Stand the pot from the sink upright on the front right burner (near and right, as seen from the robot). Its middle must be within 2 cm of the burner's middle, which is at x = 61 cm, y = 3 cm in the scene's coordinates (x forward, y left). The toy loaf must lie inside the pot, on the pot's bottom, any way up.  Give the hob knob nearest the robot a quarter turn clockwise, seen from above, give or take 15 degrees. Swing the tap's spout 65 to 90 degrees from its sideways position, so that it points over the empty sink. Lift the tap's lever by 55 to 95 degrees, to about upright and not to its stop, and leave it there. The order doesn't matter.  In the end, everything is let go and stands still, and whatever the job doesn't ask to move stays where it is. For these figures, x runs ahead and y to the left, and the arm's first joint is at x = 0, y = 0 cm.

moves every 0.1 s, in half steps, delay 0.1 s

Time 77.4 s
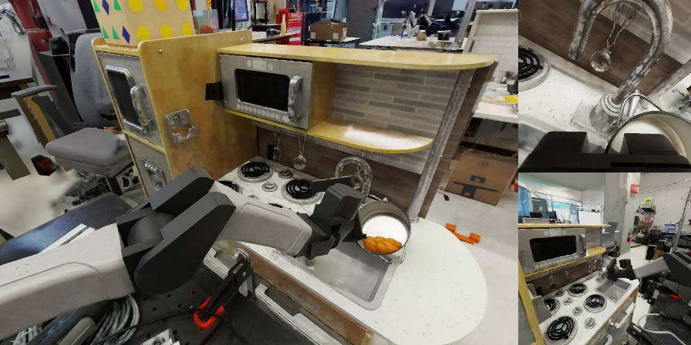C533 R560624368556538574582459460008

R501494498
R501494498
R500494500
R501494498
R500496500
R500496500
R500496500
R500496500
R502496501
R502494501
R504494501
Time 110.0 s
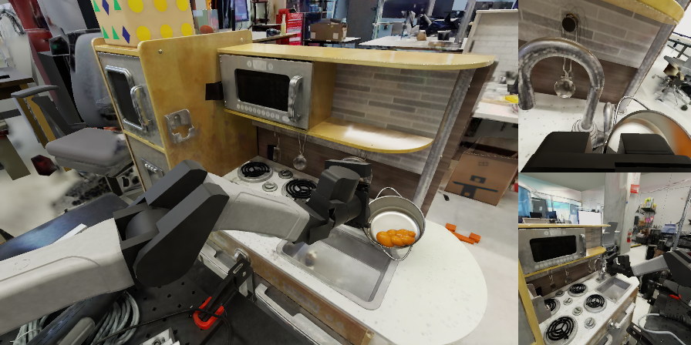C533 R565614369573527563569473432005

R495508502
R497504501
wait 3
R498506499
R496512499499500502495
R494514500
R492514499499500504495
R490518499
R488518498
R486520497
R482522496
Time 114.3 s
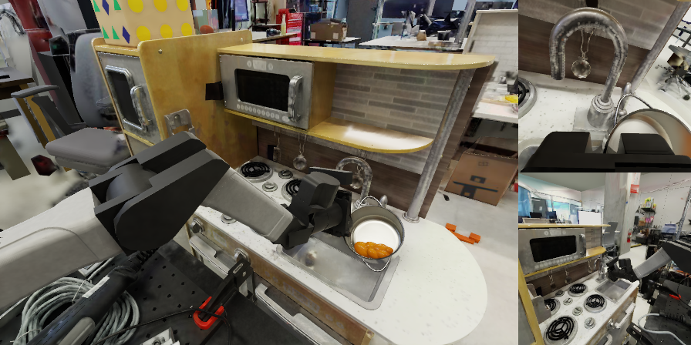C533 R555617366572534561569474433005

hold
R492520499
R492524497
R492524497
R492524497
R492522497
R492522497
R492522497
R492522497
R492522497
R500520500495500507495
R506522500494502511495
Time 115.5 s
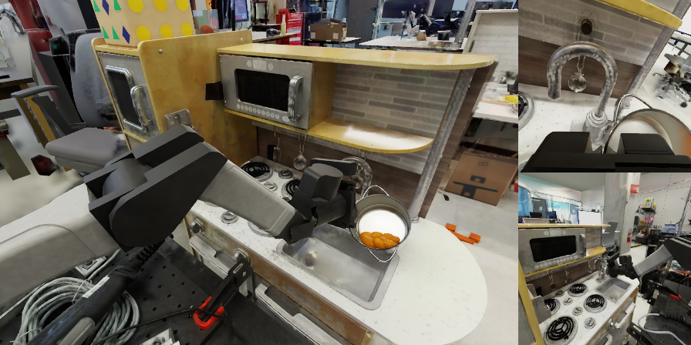C533 R557612367573530562569473432005

R512520502494502513495
R517512506496504511495
R518514504497504509495
R515520501497504509495
R511528498497504509495
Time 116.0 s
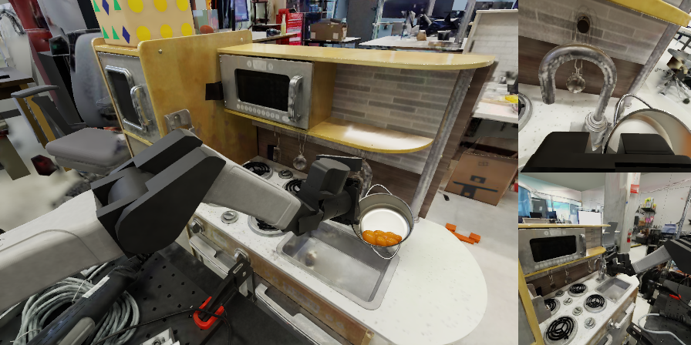C533 R559612369571534561570475433005

R506534494497504509495
R505534493497504508495
R506530494497504508495
R506526496498502506495
R505520498
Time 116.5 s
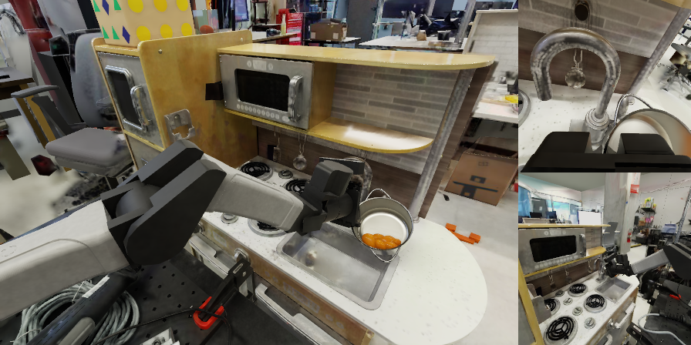C533 R560616369570537561570476433005

R499518496
R498516495499504504495
R495518496
R491520495
R489522494
R487522495498502506495
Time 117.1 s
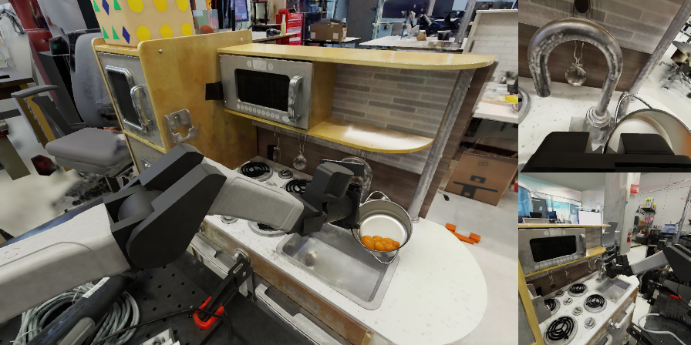C533 R559618369570539560571476433005

R489518496
R485520495497502508495
R484522492495504507495
R482524492495504509495
R485516495495504507495
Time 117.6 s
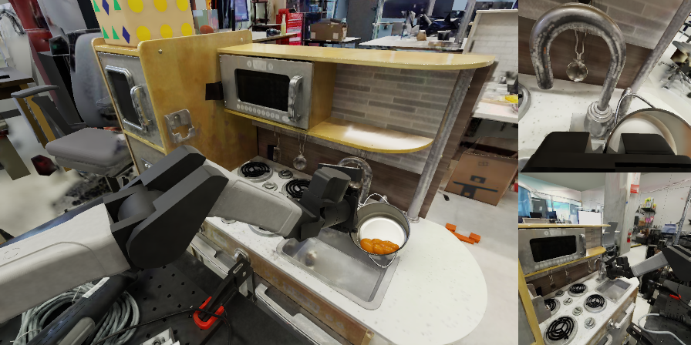C533 R558620368570539560571476433005

R490504499498502506495
R494486500
R494472500503502499495
R497456497
R504440495504504495495
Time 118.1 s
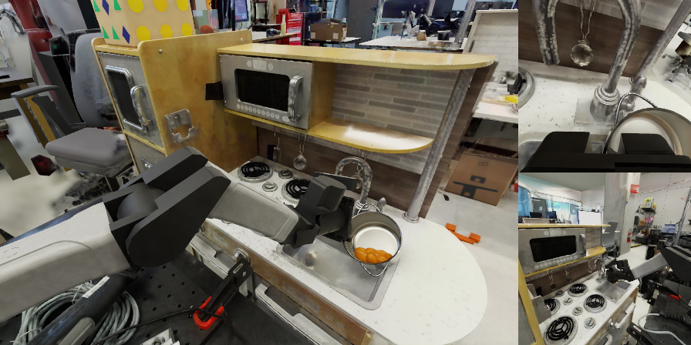C533 R554626366568544559572477434005

R513424500507504492495
R520410505508504490495
R525406507509504486495
R530406510511504487495
R534408512512504485495
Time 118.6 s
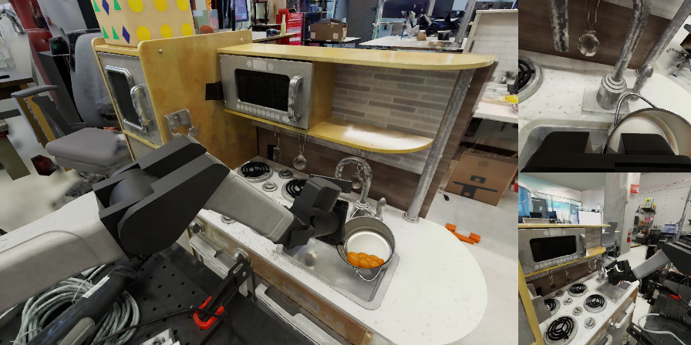C533 R550627365566548558573479435005

R534412512512504485495
R534416512512504485495
R534414512512504485495
R532420511509504486495
R526436509508504488495
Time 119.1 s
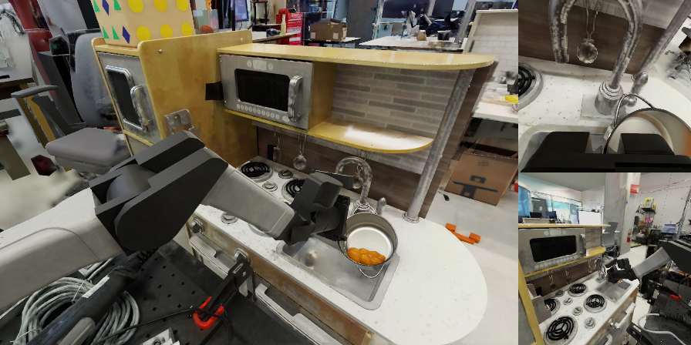C533 R552623366567545559573478435005

R516464501505504493495
R505498498
R496522492
R492528493496500505495
R492528493496500505495
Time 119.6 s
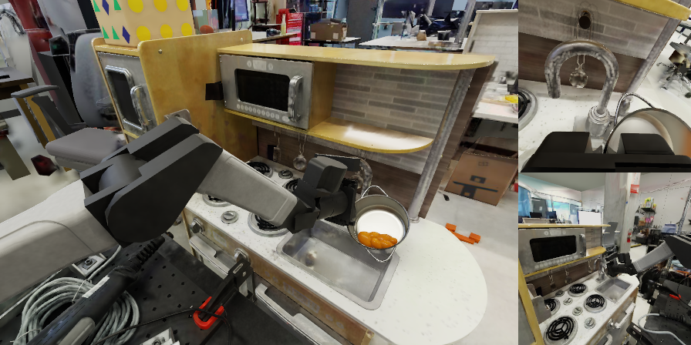C533 R556613367571538560570477432005

R491528495496500505495
R491528495496500505495
R491526495496500505495
R491526495496500505495
R491526495496500505495
R493524495496498505495
R492524497
R492522497
R494518498
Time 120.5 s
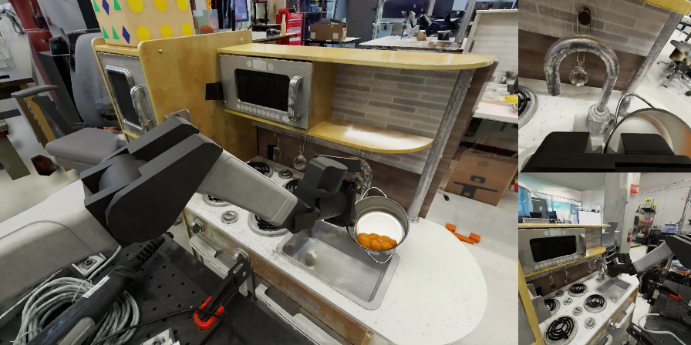C533 R555614367570539559570477432005

R496516499
R496512499
R498508499
hold
R501494503
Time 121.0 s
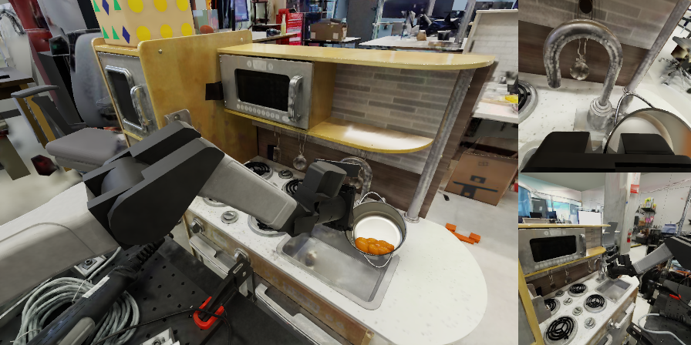C533 R555616366570541559570477433005

R501494503
R501494503
R492474493
R481454483
R462432481500498500495
R465380492502496494495
R499346516510496482495
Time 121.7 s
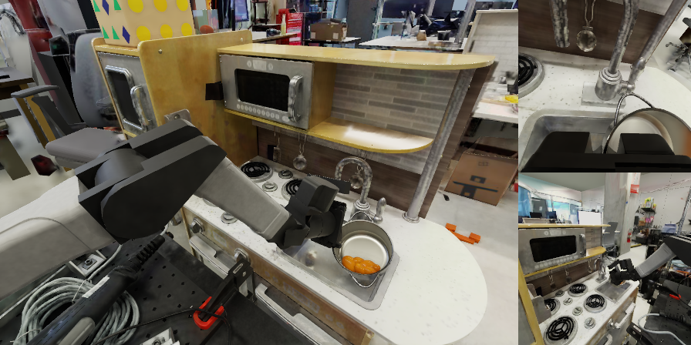C533 R545626359565552555573480434005

R526338534517496476495
R534362537517496476495
R494388536509494486495
R458400536501490496495
R440394534498490499495
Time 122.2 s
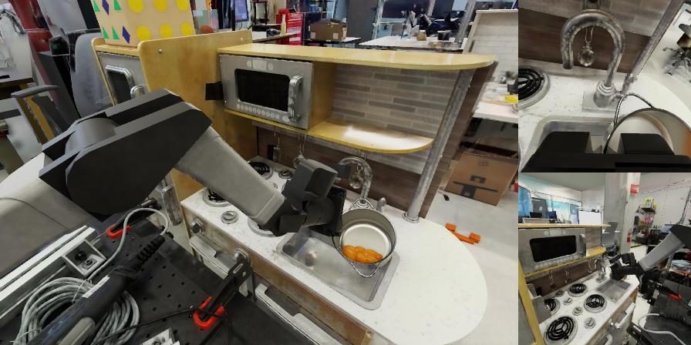C533 R544615359566550557572480434005

R430386550496486501495
R425388559495486502495
R424402554494486504495
R422428549490488509495
R420450546487488512495
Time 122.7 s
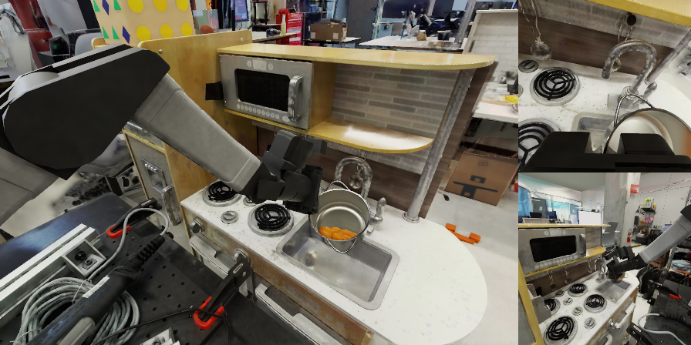C533 R530606367557556560579481442005

R417464545484490516495
R441460535490494509495
R449448544491494507495
R456438555494496506495
R450438565494494506495
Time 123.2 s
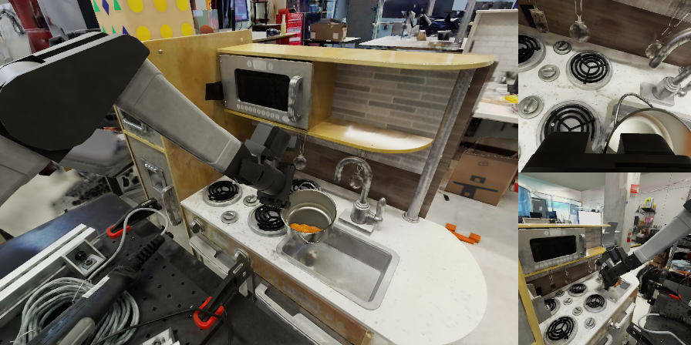C533 R514610373544570557586486451005

R462444555
R446466551493494508495
R436484545487494514495
R432492550485494518495
R445500538487496512495
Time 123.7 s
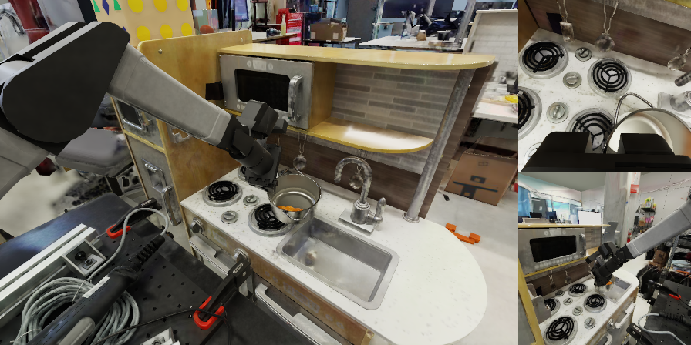C533 R506604383537573557590488457005

R434526530484496516495
R434544519481496517495
R440548521481498517495
R448534516485498512495
R462526512491500507495
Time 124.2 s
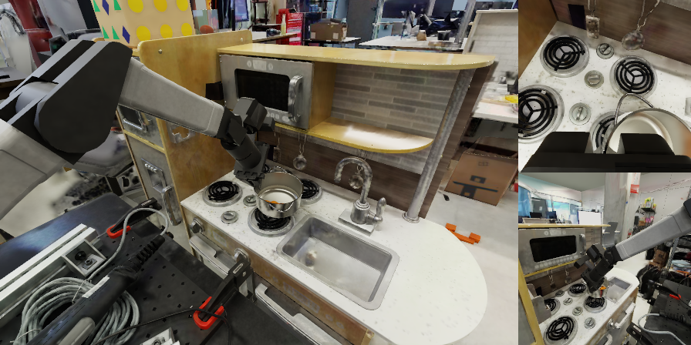C533 R496609391528580553592493463005

R476520509496502505495
R488520511
R492520512
R493514514
R497510516
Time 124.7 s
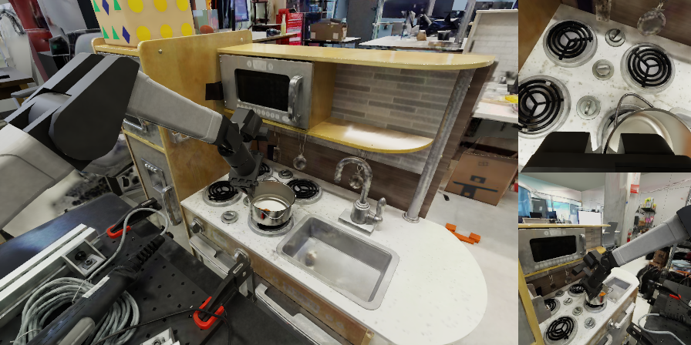C533 R492616390524583550593495463005

R497504520504502495495
R498502523504502495495
R500502523506502494495
R502498524506502494495
R499496521506502496495
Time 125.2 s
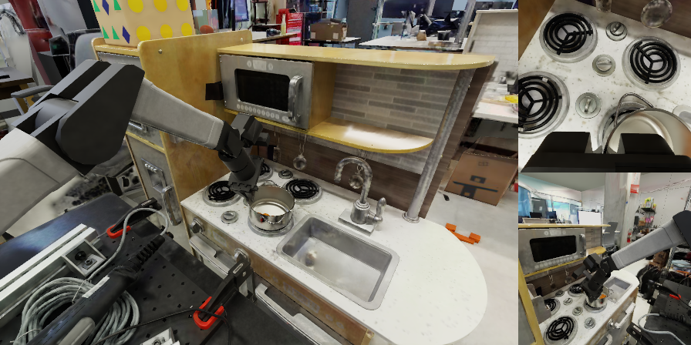C533 R492618390524584549593495463005

R498496518504502495519
R498496518503502497519
R498496518503502497518
R496498518
R494500513
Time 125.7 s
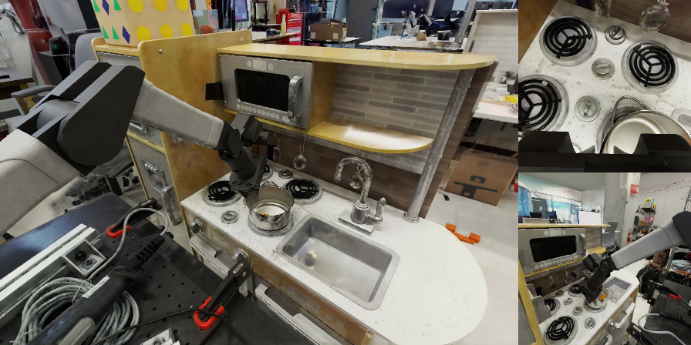C533 R492618391525583550593495463025

R494502506
hold
R503502499
R505500498
R505500498
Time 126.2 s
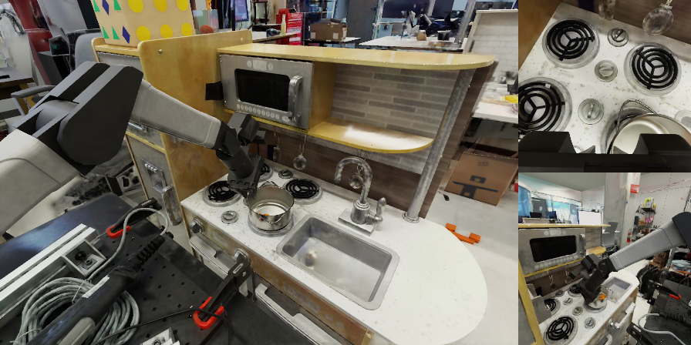C533 R491618393526582551593494463025

R505498498
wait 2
R498470495
R494442487
R489414482
R485386476
R485360482501494496500
R486352485503488492500
R479382486495476490500
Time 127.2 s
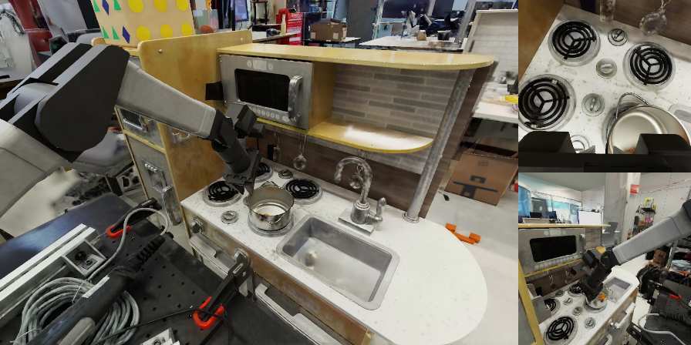C533 R489610390525583550593494463025

R469424481485464488500
R462462476477454488500
R450478479472448488500
R451476483473446486500
R455470489476446485500
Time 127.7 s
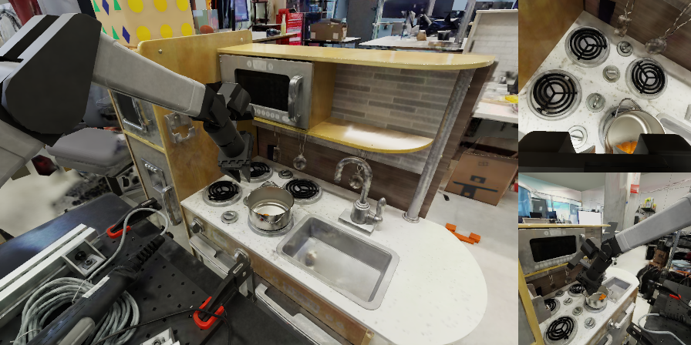C533 R487602389523584549597485481025

R461468491477444486500
R467464493480444485500
R468464495480444485500
R467466497480444485500
R465466498480444485500
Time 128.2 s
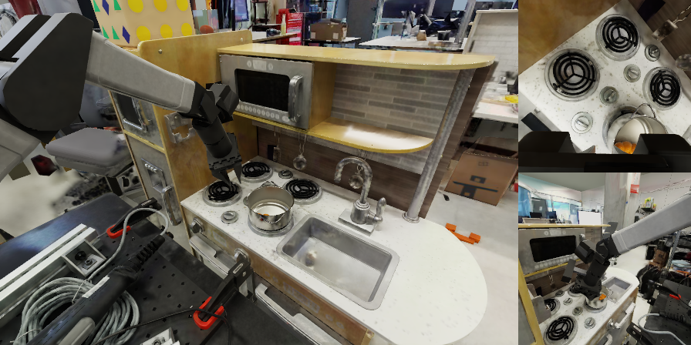C533 R481602389516589543596476513025

R463470496480444485500
R465476492477444486500
R467478491477446486500
R474484491478446484500
R476492490476446483500
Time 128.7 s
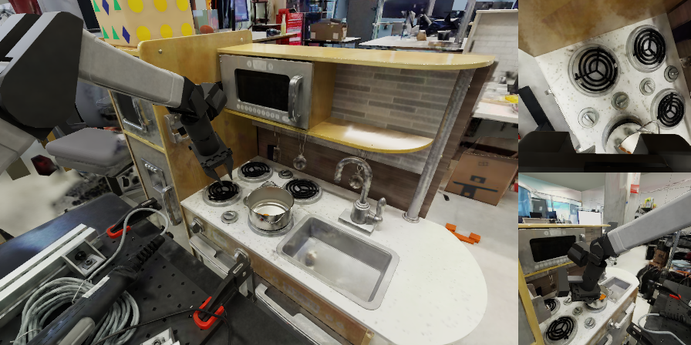C533 R475601390512592537585472544025

R483512488476446483500
R488528485474446483500
R493542485474448485500
R494552481473452486500
R494548481476458490500
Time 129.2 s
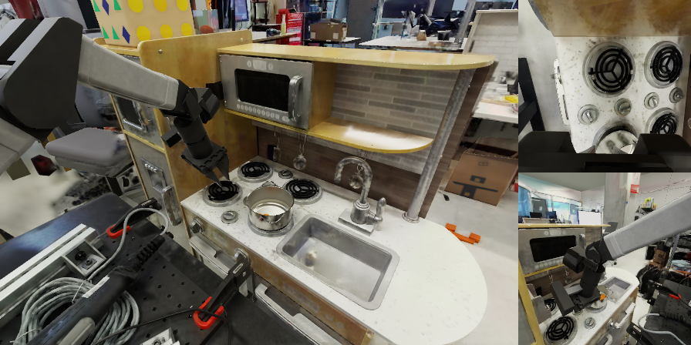C533 R474604390511594532566469568025

R493528485481470493500
R493518489485474495500
R493514491487476494500
R491518490487476495500
R489522488487476495500
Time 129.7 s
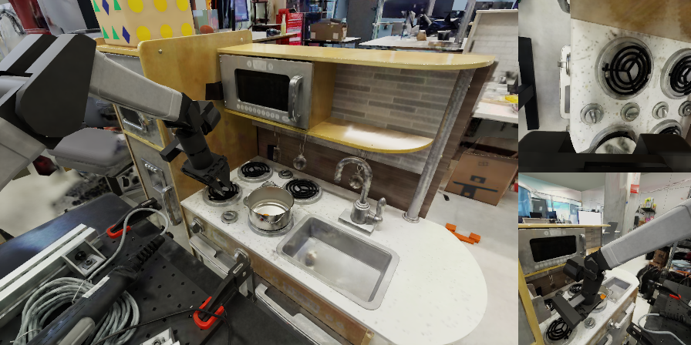C533 R474610390512596527554471579025

R489526488485476495500
R489526488487478495500
R489522488488482498500
R491514490490486499500
R491510490492490499500
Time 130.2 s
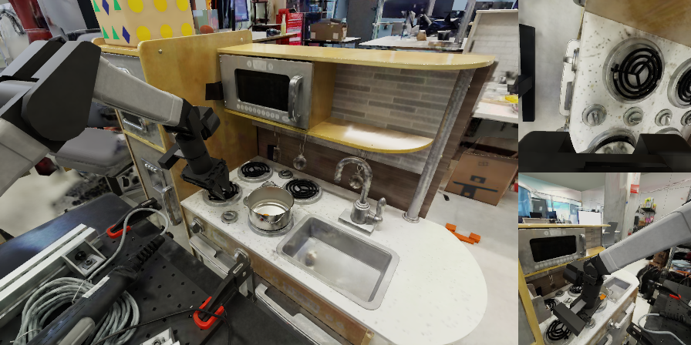C533 R474613389512596524545473585025

R491506490494492500500
R491506490494492500500
R491504490494494500500
R491506490494494500500
R491506490496496501500
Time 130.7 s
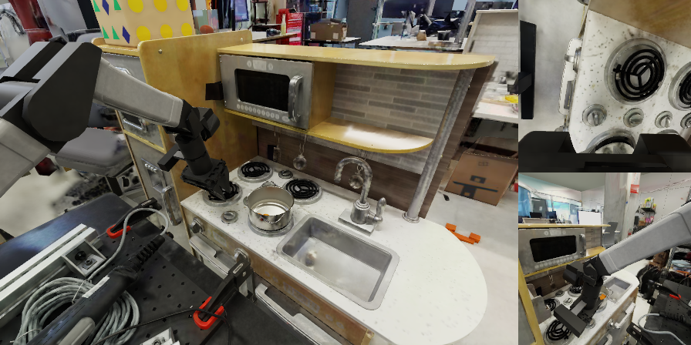C533 R474613389512596523543474586025

R493506489
R496506488
R499502491
R499498496
R501496498
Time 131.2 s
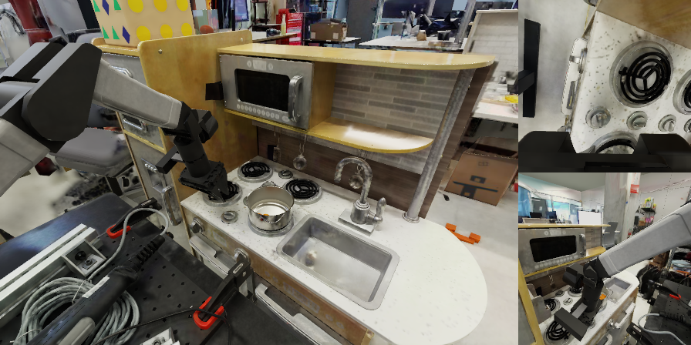C533 R473614388511597522541476588025

R502494501
R502492501
R502492501
R502492501
R503492503
R503490503
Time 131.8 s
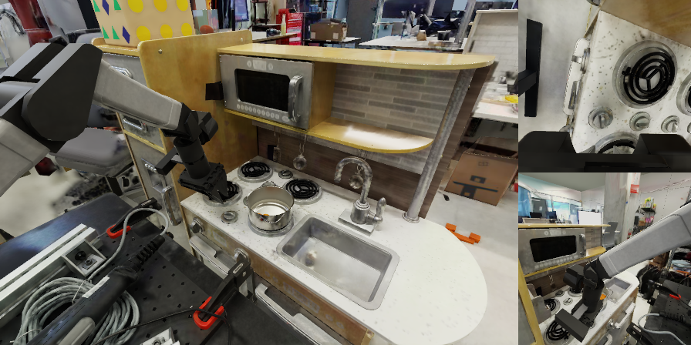C533 R473615388511597521542477588025

R502490505
R504518506500500500500
R507542509500498500500
R507544509
R509562511501496498500
R506570513
R511568518503494497500
R512558521505494498500
R513546524508496496500
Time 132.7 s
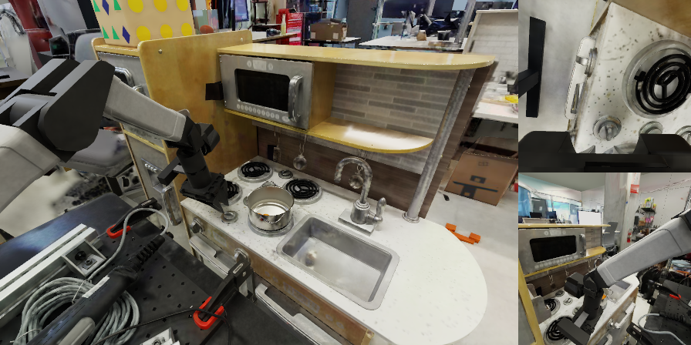C533 R472623386510598518540480589025

R513538524508498496500
R513536524508498496500
R512536521507498498500
R511536517505498498500
R510532514
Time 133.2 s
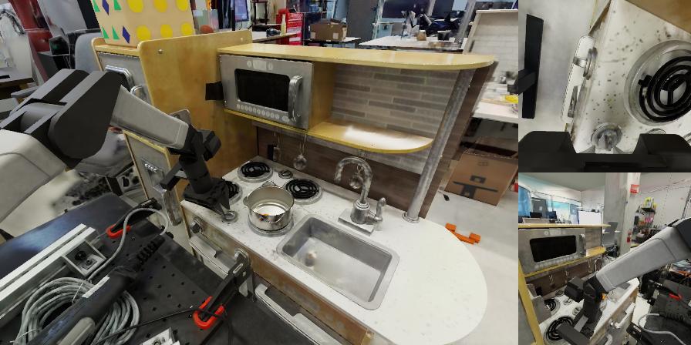C533 R473627388510598519539479590025

R510526514505498498500
R509522516505498498500
R509522516505500498500
R510522514505500498475
R508524513505500498475
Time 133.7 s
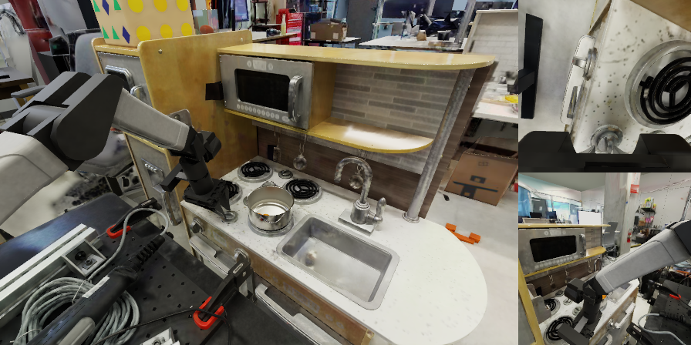C533 R473628388510598519539478590018

R506522506503500499489
R504524501
R504524501
R504524501
R504522501506514502498
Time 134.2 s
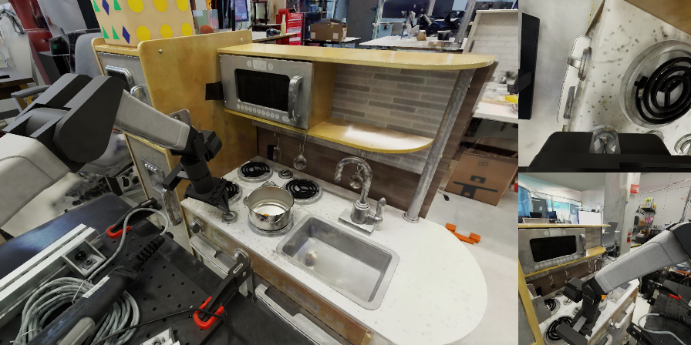C533 R473628389511597520539477589002

R504522501511530506498
R504520501514544509498
R504520501516552510498
R504520501517556512498
R504520501517558512498
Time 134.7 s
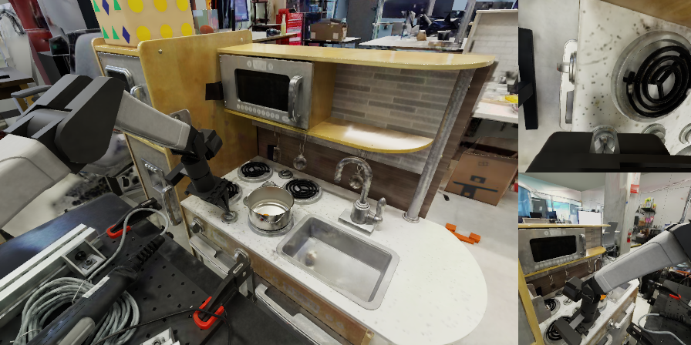C533 R474628389512597522554475581002

R504520501518560515498
R503520499518560515498
R503520499520560515498
R503520499520560515498
R503518499519560517498
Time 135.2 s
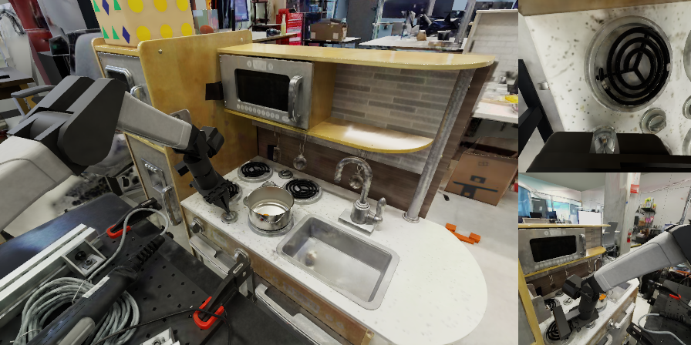C533 R474628390515595526578473557001

R503518497519560519498
R503518497521560520498
R501518496521560520498
R501518496520560522498
R501518496520560522498
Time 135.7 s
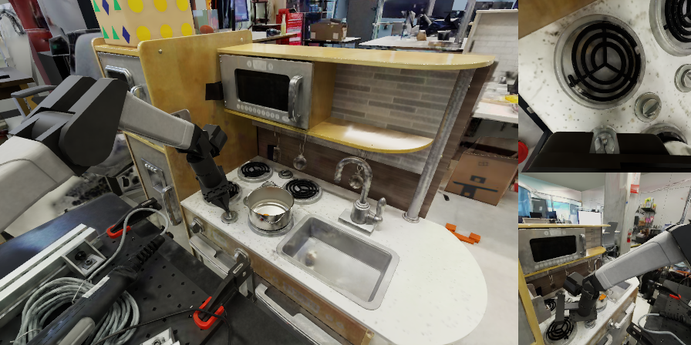C533 R474628390517594530593475526001

R499518496522560522498
R499518496522558522499
R499518496522558522499
R498518495523558525499
R498518495523558525499
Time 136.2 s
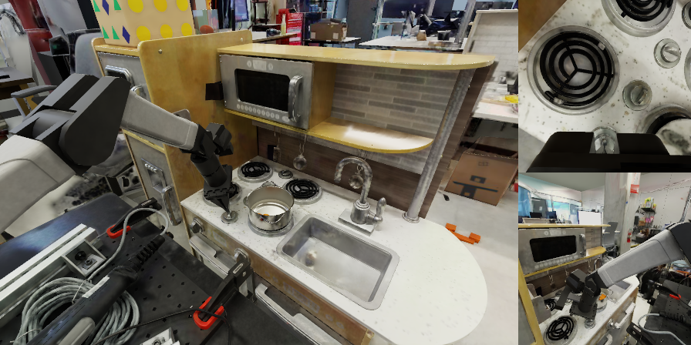C533 R474627390520592533598482492001

R498516495523556525499
R496518494517542519499
R496518494512528515499
R496518494507516509499
R496518494506510508499
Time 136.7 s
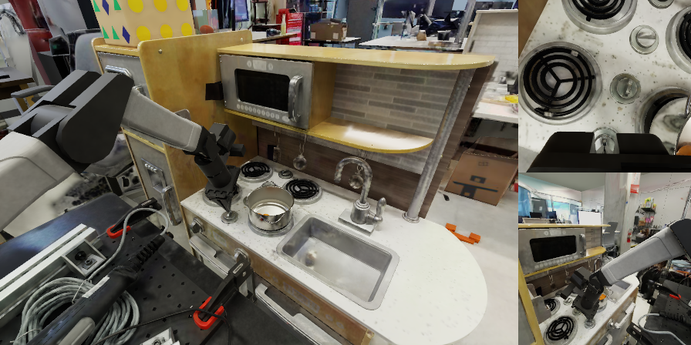C533 R475627390521591536594492467001

R496518494506506506499
R494518494504506506499
R496518494504506506499
R496518494504506506499
R496518494504504506499
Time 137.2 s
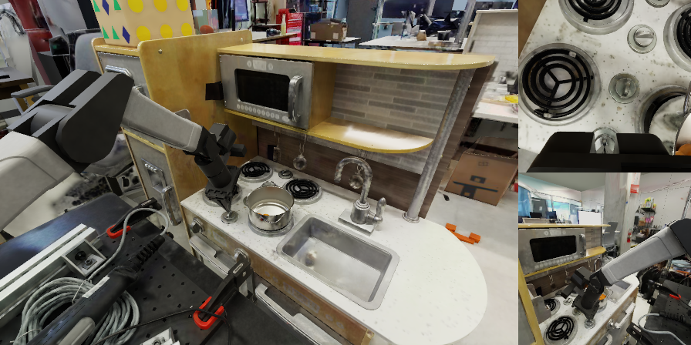C533 R475627390521591537593492465001

R496518494504504506499
R496518494504504506499
R496518494504504506499
R496518494504504506499
R496518494504504506517
R494518494504504506517
R496518494504504506515
R506518489
R508518490
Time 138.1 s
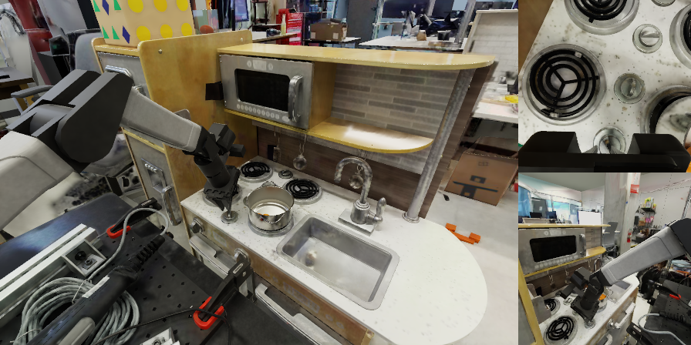C533 R473627390518591538594495465018

R506518489
R506524489498492495500
R508530490495480490500
R506530489493478489500
R506530489494482492500
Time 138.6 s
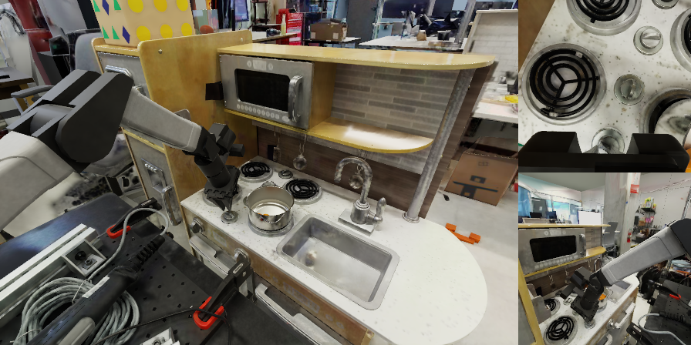C533 R473627390518591538595494469018

R504530489496490494500
R505530487497494497500
R505530487
R505530487497498497482
R503530486497500497482
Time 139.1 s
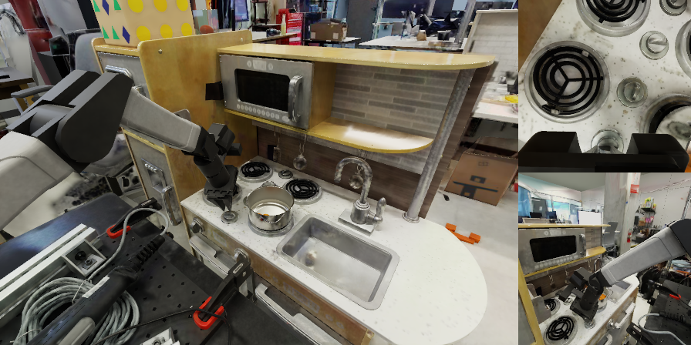C533 R474627391519590539596491475012

R496530486497500501494
R489518482494500504500
R500500500500500500500
R500500500
hold
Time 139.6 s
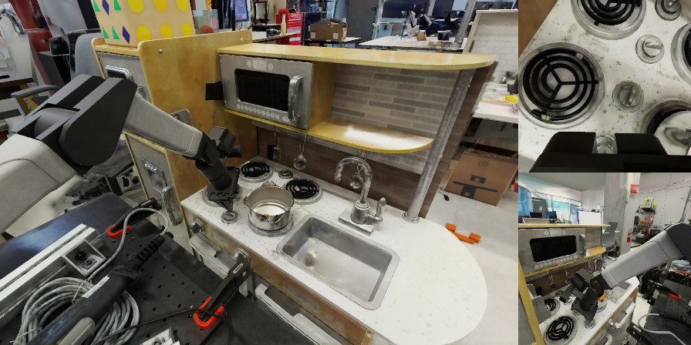C533 R476629392521589541596488475000

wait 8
R498484499
R497468501
R498458499496490499514
R496448499493480495506
R495444496488466492506
R489442496484456490500
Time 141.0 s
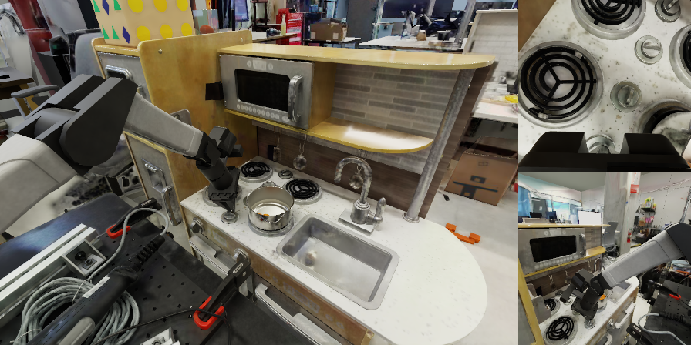C533 R477629391521589541597486479005

R491438495481448487508
R490434492479446486505
R489432490477444486506
R487430489477442486500
R486428487476442485505
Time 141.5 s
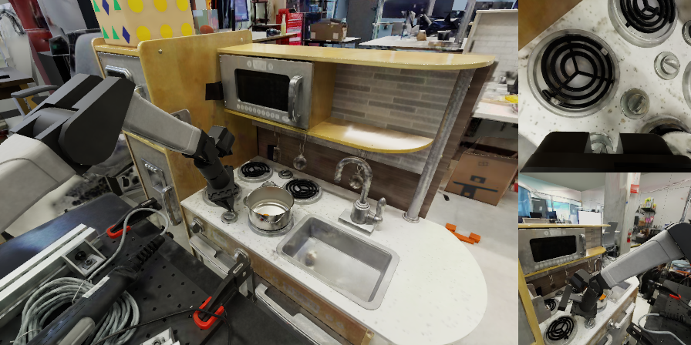C533 R477628392518590540597478508006

R484424484475442487500
R484420484475444487505
R483416481473444486505
R484414480472444488506
R483412477470444488505
